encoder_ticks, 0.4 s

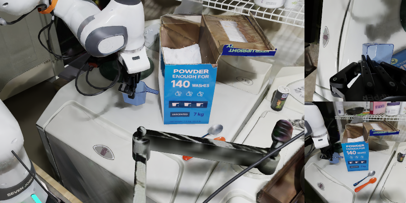R joints -11 -20 -4 -152 7 137 56, 409 -91 109, 10 8 -99, 96 25 12, 2. Camera -146 -599 706, 61 46 -64, 61 -79 0
1924,1821,1997,314,2126,3610,2680,2

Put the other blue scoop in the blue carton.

1883,1760,2072,477,2143,3394,3034,0
